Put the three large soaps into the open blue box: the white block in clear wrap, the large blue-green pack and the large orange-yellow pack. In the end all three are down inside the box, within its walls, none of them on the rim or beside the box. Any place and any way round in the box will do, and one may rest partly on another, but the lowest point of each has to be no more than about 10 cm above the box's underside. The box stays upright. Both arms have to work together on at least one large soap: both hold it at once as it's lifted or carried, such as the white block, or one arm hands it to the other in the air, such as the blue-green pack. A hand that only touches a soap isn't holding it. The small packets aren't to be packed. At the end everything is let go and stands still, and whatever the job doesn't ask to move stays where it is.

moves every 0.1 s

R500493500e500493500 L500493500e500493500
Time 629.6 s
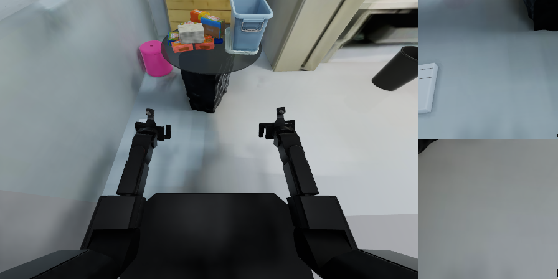C559 R574631352507552585599483502099e582607234 L435633348491555583599515501099e431607231

R499485500e499486500 L504485501e502486500
R499478500e499479500 L504478501e502480500
R499473500e499474500 L503472501e501474500
R499468501e499469501 L502468501e501469500
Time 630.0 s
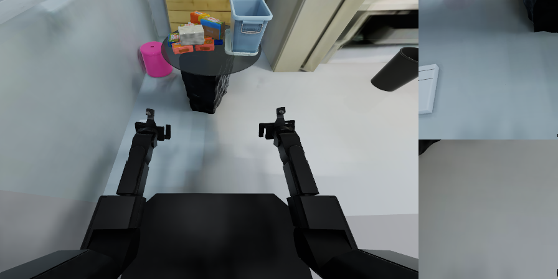C559 R574631352507553585599483502099e582607234 L435633348490556583599515501099e431607231

R499464501e500465501 L503464500e501466500
R499461501e500462500 L504461500e501462500
R499456501e499458500 L504457502e502458500
R499456501e499454500 L502456502e502454500
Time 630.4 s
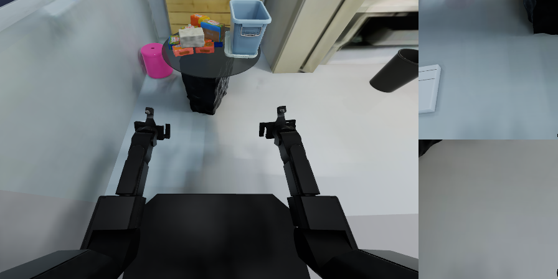C559 R574629351508554584599484502099e582607234 L436632348490557582599514502099e431607231

R500455502e499450500 L502456502e502450500
R499456502e498446500 L502455502e502446500
R499455502e496443500 L503455502e504443500
R498454503e495439500 L504456503e505439500
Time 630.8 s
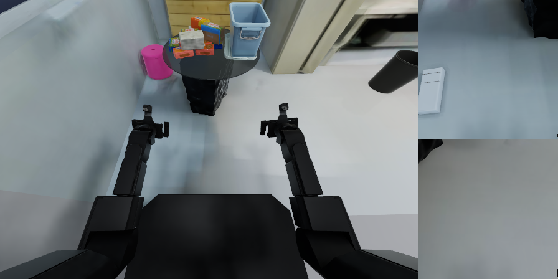C559 R574625351508554584599484501099e583607234 L435628347490557582599514502099e430607231

R499454503e494435499 L504455503e507436500
R499460504e493439499 L504461503e507439500
R499467504e492442499 L504467504503502500500e509442499
R499466503e491438499 L504467503e509438499
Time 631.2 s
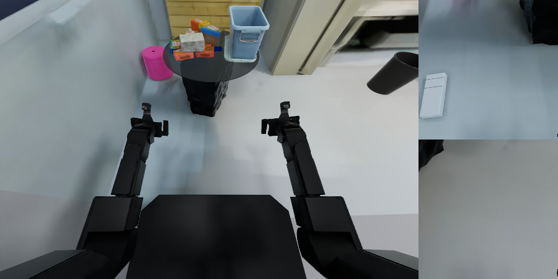C559 R574623351507553584599484502099e584606234 L435626348490556582599514502099e429606231

R499470502e491441499 L503471502e509441499
R499465503e491437499 L502466502e509437499
R499469503e491440499 L502470502e509440499
R499464503e491436499 L502466502e509436499
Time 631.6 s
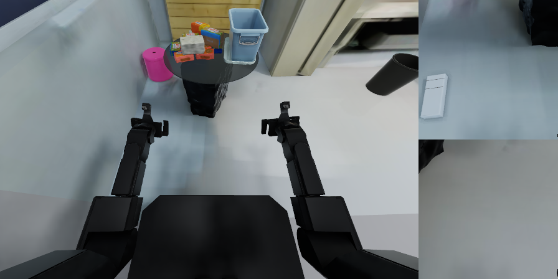C559 R574623351508554584599484502099e584606234 L435626348490556582599514502099e429606231

R499467503e491439499 L502469502e509439499
R499470503e491442499 L503471503e509442499
R498466503e491438499 L503468502e510439499
R499470502e491441499 L503470502e510442499
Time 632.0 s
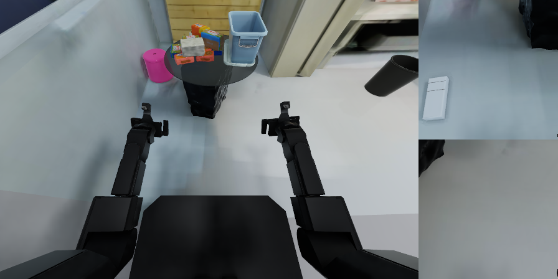C559 R574623351508553584599484501099e584606234 L435626348490556582599514502099e429606231

R499466503e491437499 L503466502e510437499
R499469503e491440499 L502470502e510441499
R499464503e491436499 L502466502e510437499
R499467503e491439499 L502469502e510440499
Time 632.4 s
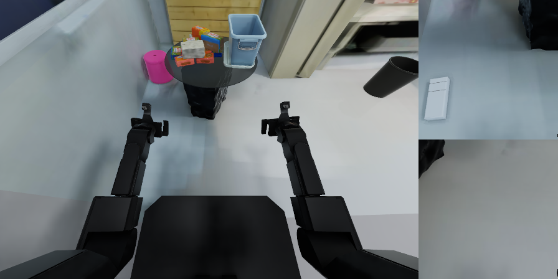C559 R574623351508554584599484501099e584606234 L435626348491556582599514502099e429606231

R499470503e491442499 L502471503e510443499
R499466503e491438499 L502467502e510438499
R499470502e491441499 L503470502e510441499
R499466503e491437499 L502466502e510437499
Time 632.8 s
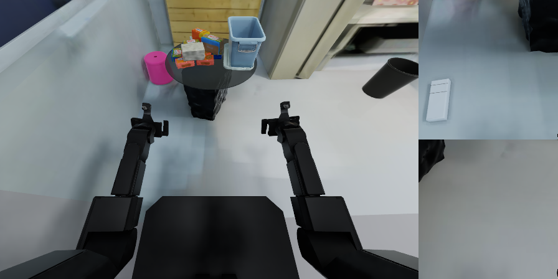C559 R574623351508553584599484501099e584606234 L435626348491556582599514502099e429606231

R499469502e491440499 L502470502e510440499
R499464503e491436499 L502466502e510437499
R499468503e491439499 L502469502e510440499
R499470503e491442499 L502471503e510443499
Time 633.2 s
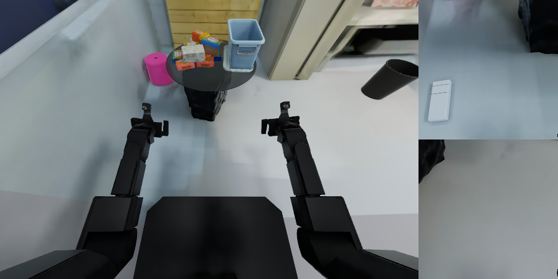C559 R574623351508553584599484501099e584606234 L435626348491556582599514502099e429606231

R499466503e491438499 L502468502e510439499
R499470502e491441499 L502470502e510441499
R499466503e491437499 L502466502e510437499
R499469502e491440499 L502470502e510441499
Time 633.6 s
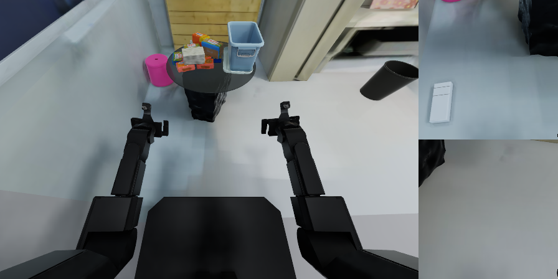C559 R574623351508553584599484501099e584606234 L435626348491556582599514502099e429606231

R499465503e491436499 L502466502e510437499
R499468503e491439499 L502469502e510440499
R499470503e491442499 L502471503e510443499
R499466503e491438499 L502468502e510438499
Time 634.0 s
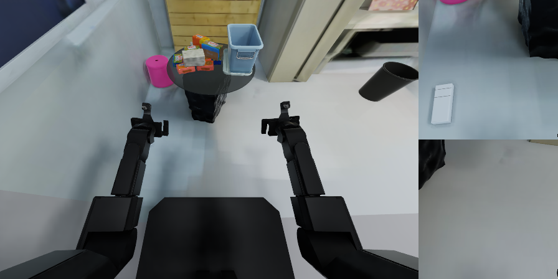C559 R574623351508553584599484501099e584606234 L435625348491556583599514502099e429606231

R499470502e491441499 L502470502e510441499
R499466503e491437499 L502466502e510437499
R499469502e491440499 L502470502e510440499
R499465503e491436499 L502466502e510436499
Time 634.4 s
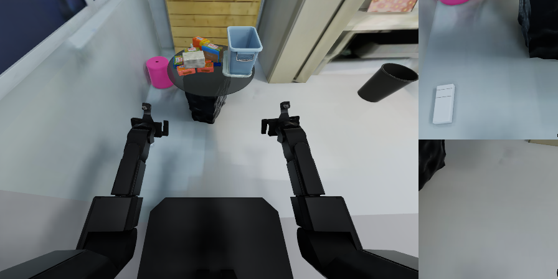C559 R574623351508554584599484501099e584606234 L435626348491556582599514502099e429606231

R499468503e491439499 L502469502e510440499
R499470503e491442499 L503471503e510443499
R499467503e491438499 L502468502e510438499
R499470502e491441499 L502470502e510441499
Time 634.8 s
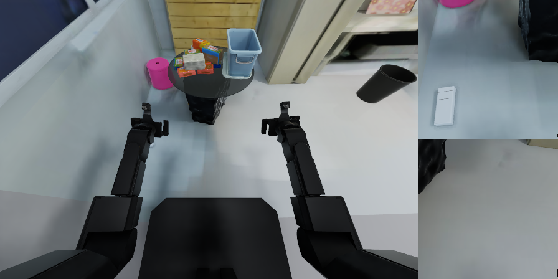C559 R574623351508553584599484501099e584606234 L435625348491556583599514502099e429606231

R499466503e491437499 L502466502e510438499
R499469502e491440499 L502470502e510441499
R499465503e491436499 L502466502e510437499
R499468503e491439499 L502469502e510439499
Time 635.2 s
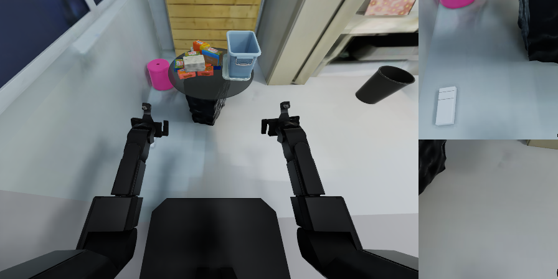C559 R574623351508554584599484501099e584606234 L435626348491556582599514502099e429606231

R499470503e491442499 L502472503e510443499
R499467503e491438499 L502468502e510439499
R499470502e491441499 L502470502e510441499
R499466502e491437499 L502466502e510438499
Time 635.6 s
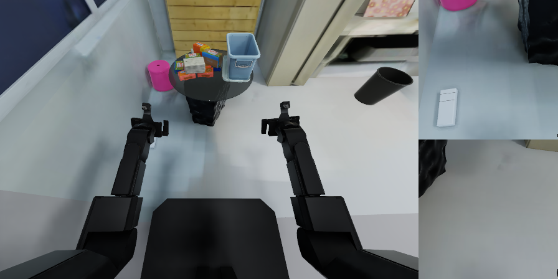C559 R574623351508553584599484501099e584606234 L435626348491556582599514502099e429606231

R499469502e491440499 L502470502e510440499
R499465503e491436499 L502466502e510437499
R499468503e491439499 L502469502e510439499
R499470503e491442499 L502472503e510443499
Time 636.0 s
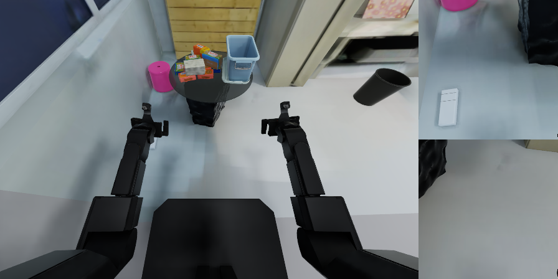C559 R574623351508553584599484501099e584606234 L435626348491556582599514502099e429606231

R499467503e491438499 L502468502e510439499
R499470502e491441499 L502470502e510442499
R499466502e491437499 L502466502e510437499
R499469502e491440499 L502470502e510441499
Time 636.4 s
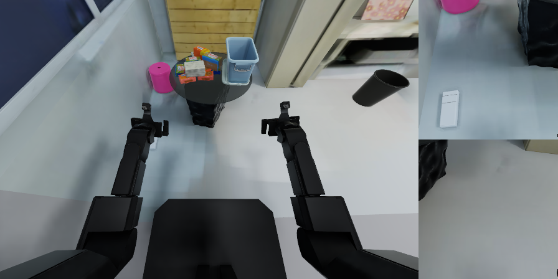C559 R574623351508554584599484501099e584606234 L435626348491556582599514502099e429606231

R499465503e491436499 L502466502e510437499
R499468503e491439499 L502469502e510440499
R499470503e491442499 L502471503e510442499
R499467503e491438499 L502468503e510438499
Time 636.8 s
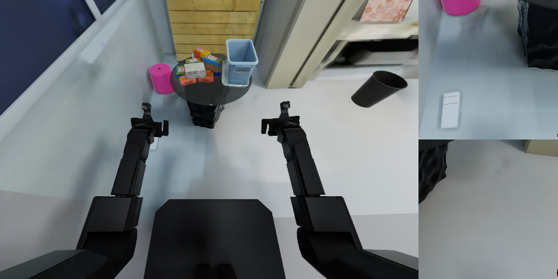C559 R574623351508553584599484501099e584606234 L435625348491556583599514502099e429606231

R499470502e491441499 L502470502e510441499
R499466503e491437499 L502466502e510438499
R499469502e491440499 L502470502e510441499
R499465503e491436499 L502466502e510437499
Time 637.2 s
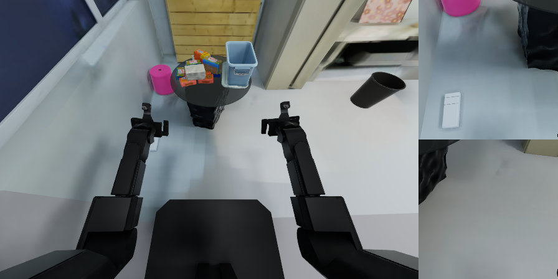C559 R574623351508554584599484501099e584606234 L435626348491556582599514502099e429606231

R499468503e491439499 L502469502e510439499
R499470503e491442499 L502471503e510443499
R499467503e491438499 L502468503e510439499
R499470502e491441499 L502470502e510442499
